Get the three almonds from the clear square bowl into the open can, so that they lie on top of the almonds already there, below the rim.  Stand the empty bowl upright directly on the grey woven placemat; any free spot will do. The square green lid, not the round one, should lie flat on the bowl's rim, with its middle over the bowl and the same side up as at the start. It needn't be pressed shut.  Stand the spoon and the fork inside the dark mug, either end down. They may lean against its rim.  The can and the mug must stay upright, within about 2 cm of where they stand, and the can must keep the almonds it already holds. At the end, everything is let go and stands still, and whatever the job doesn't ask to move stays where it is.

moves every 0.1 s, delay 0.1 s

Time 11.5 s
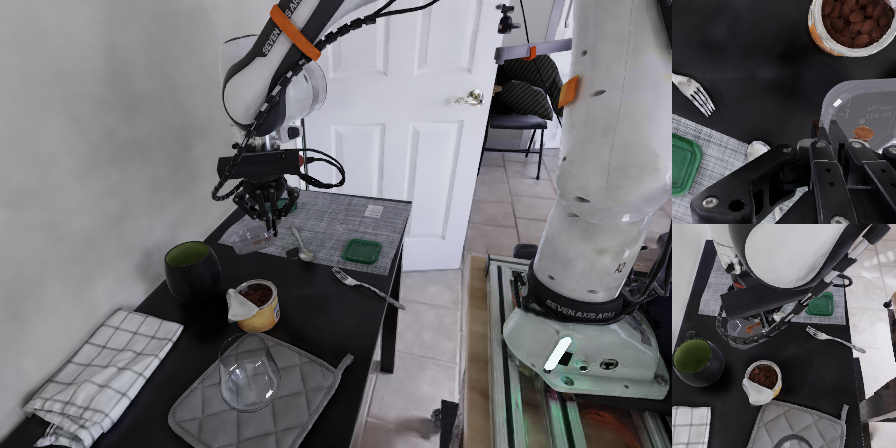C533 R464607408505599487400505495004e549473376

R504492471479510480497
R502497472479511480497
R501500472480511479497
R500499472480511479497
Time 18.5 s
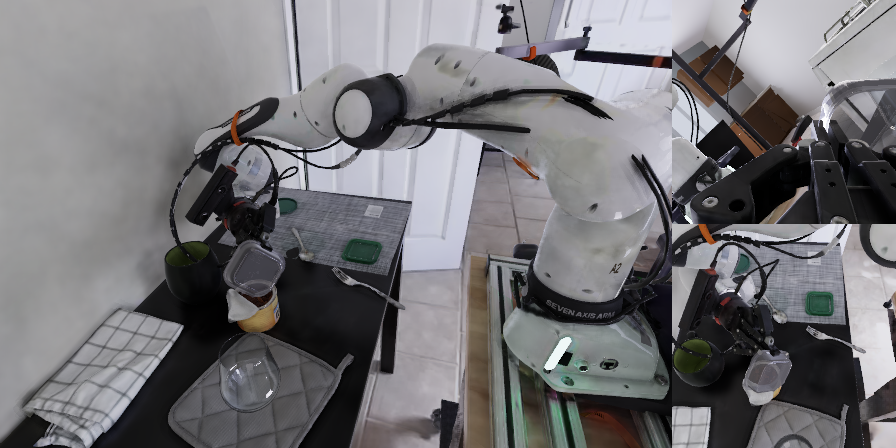C533 R463600386543490410440572464003e520545408

R516492521530504505497
R526501531532503506497
R534509536531503507497
R538516537531503507497
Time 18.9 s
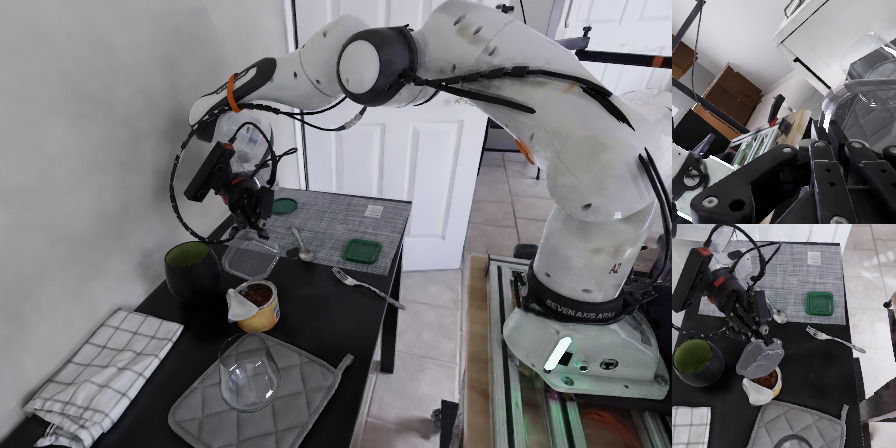C533 R463598392539514409437576485003e522530408

R539520537530503507497
R539520537530502507497
R539519536530502507497
R539518537530501507497
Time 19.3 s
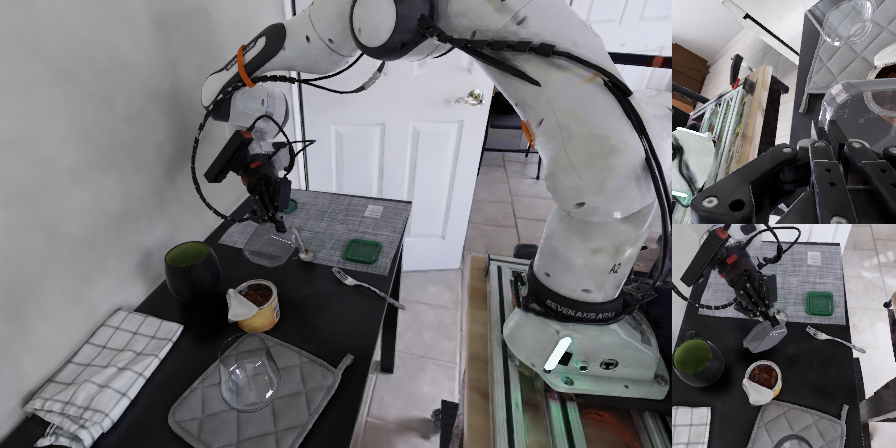C533 R469604405532541415434574511003e527512406

R539516537531501507497
R539516537531500507497
R539515537531499507497
R539514536531499507497
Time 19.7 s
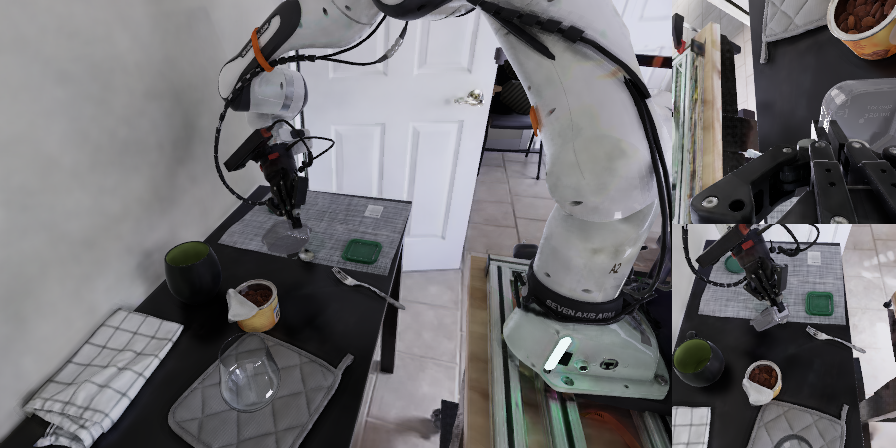C533 R476610419524568430433563538003e534497401

R538513537531499507497
R538513537531499506497
R538512537531499506497
R537511536531500505497
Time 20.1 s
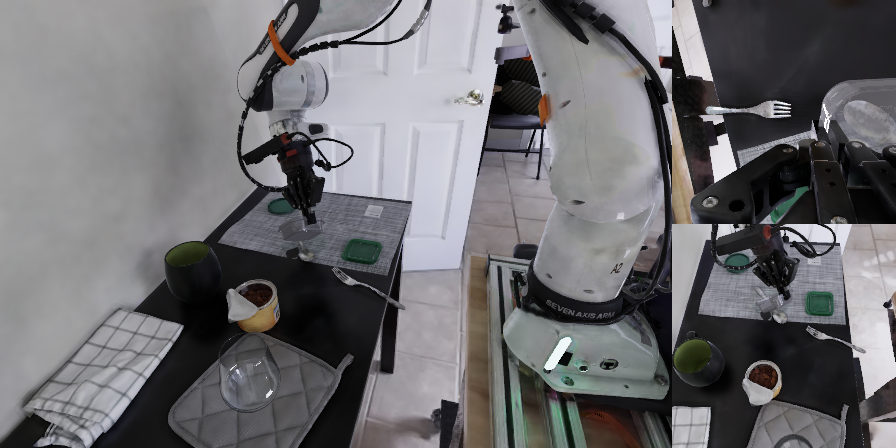C533 R482615430518584449432548555004e539488395

R536511536530500505497
R535510535530500504497
R534509535530500504497
R533509535530500505497
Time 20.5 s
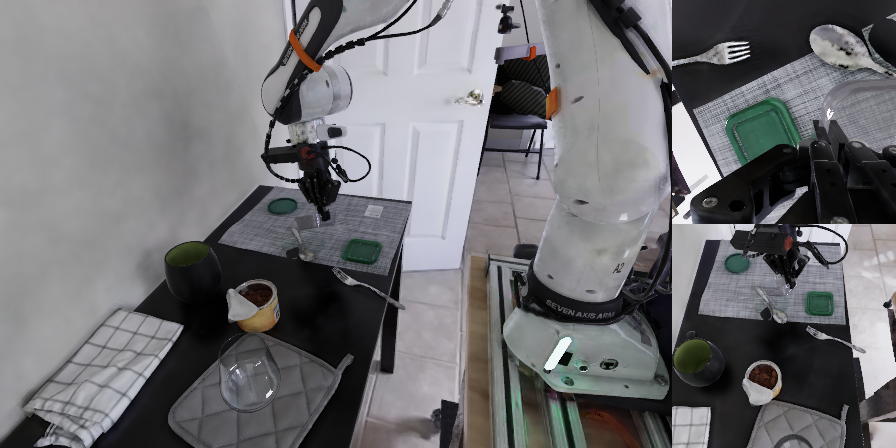C533 R489620443513596474433527569004e543482390

R531508535530500505497
R530508534530500505497
R528507531528500505497
R520503519520498504497
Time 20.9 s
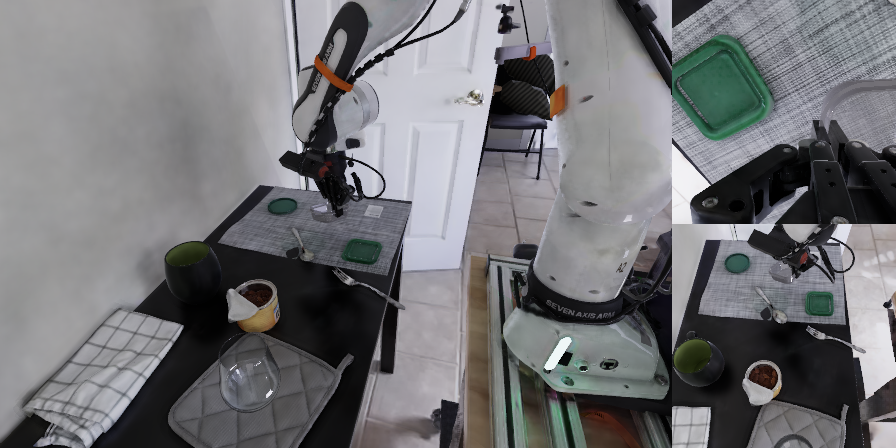C533 R498626458508599507437500578004e545480387

R515506512516497503497
R510508510513497502497
R508510510512497502497
R506514506508496501497
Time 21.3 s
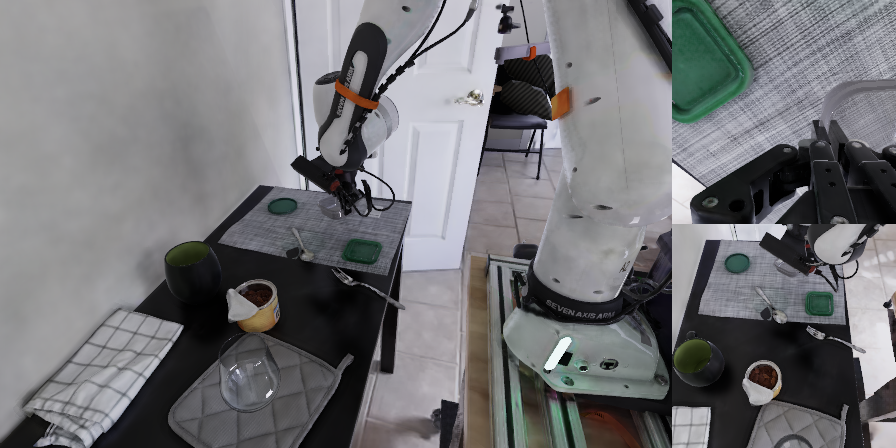C533 R502628462506598521440487579004e543480386

R504514502506495500497
R502513500504495500497
R501511500503494500497
R500509499502494500497
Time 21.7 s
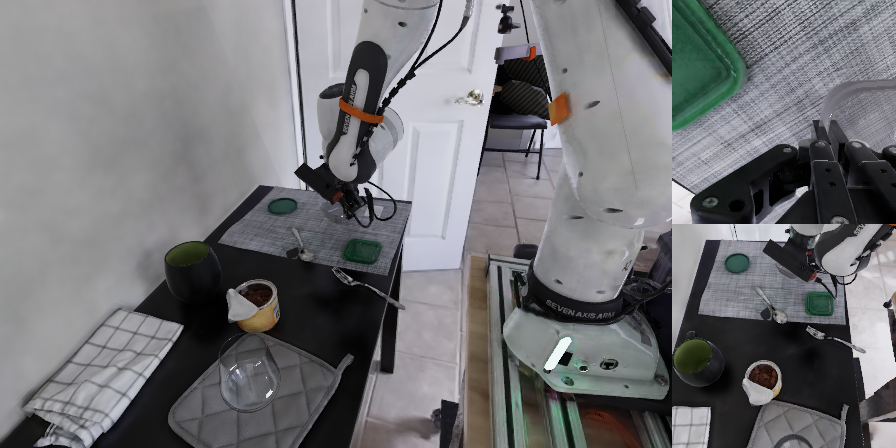C533 R503632463506597524440484579004e539483386

R500508500502494500497
R500508500502494500497
R499505501502495500497
R499503501502495500497
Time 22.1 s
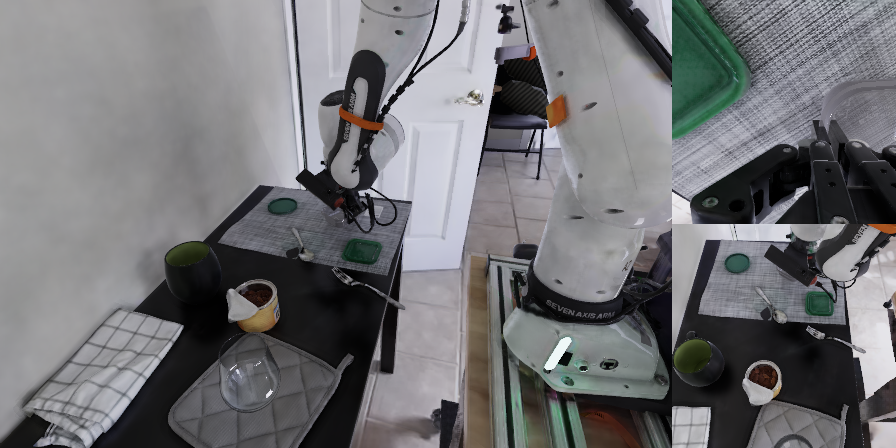C533 R504635463506597524440484578003e538484387

R499501501502495500497
R499500500502494500497
R499500500502494500497
R499500500501494500523
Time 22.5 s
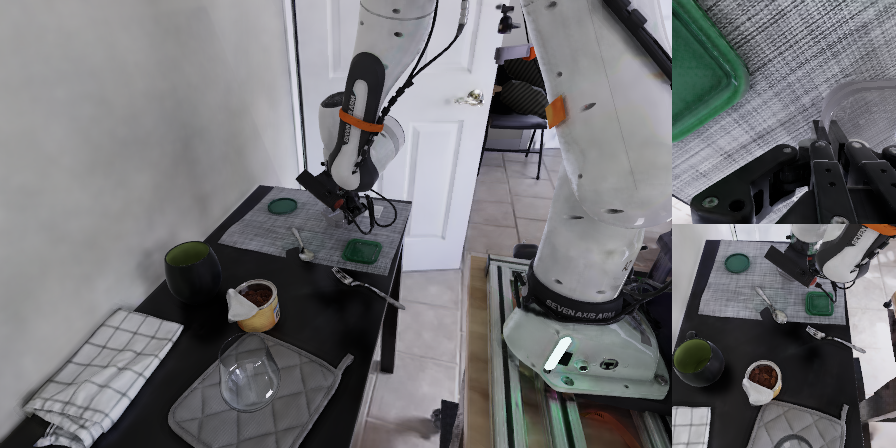C533 R503635463506597525440483578003e537485387

R500500499501495499523
R501500499501496499520
R501499499500497500511
R501499499
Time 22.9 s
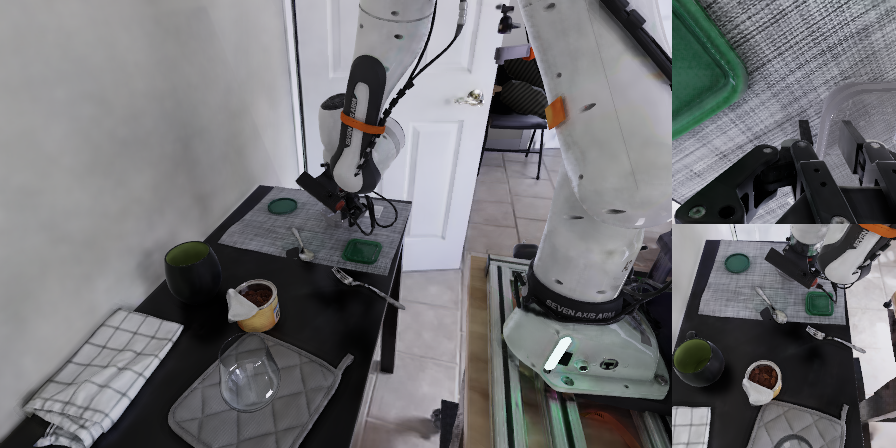C533 R503636463505596526437483576025e537485387

R501498499
R501498499
R501498499
R501498499
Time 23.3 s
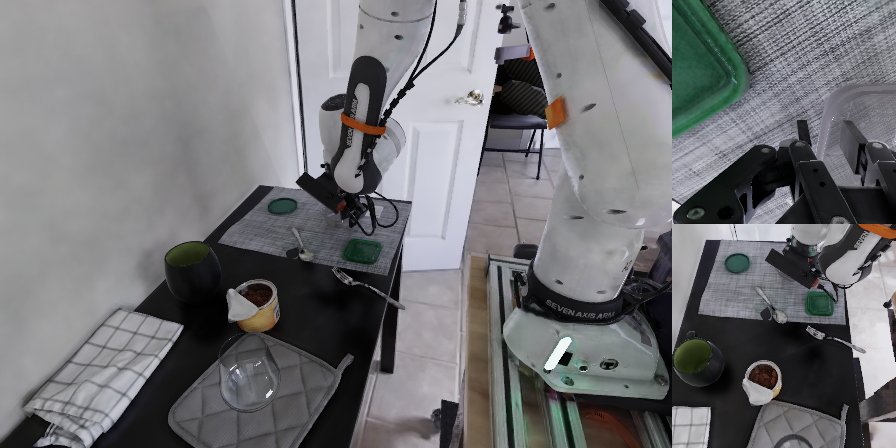C533 R503636463505596526436483575026e536485387

R501498499
R500498499
R499498498
R498485494
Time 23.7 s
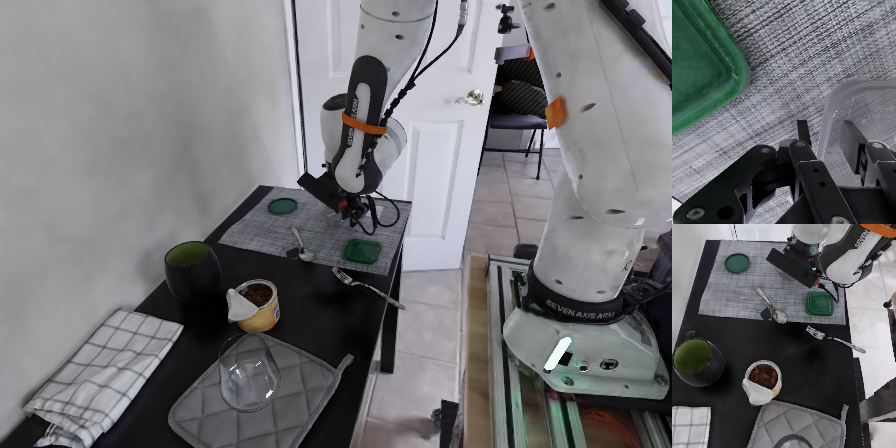C533 R504636463505596526436483575026e537485387

R497473491
R494469489497496500500
R492469487494492499500
R488478488489487498500
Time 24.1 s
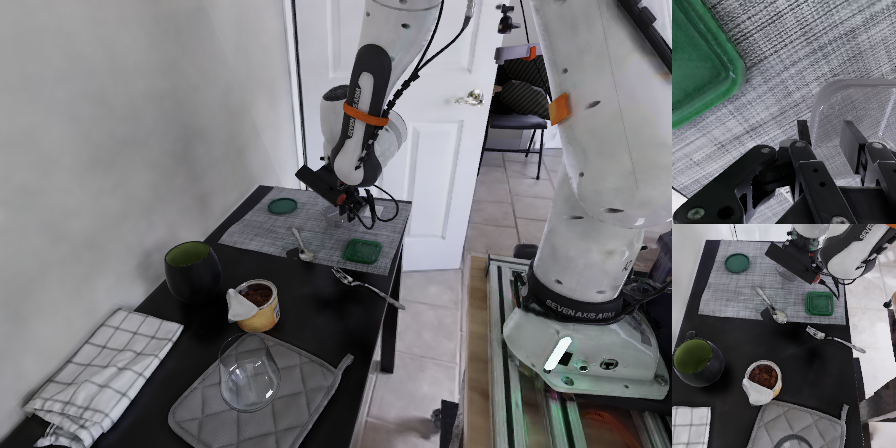C533 R501629462502597525434482573026e542481386

R485487490486484499500
R483495494484481499500
R480500497483480499500
R478503498482479499500
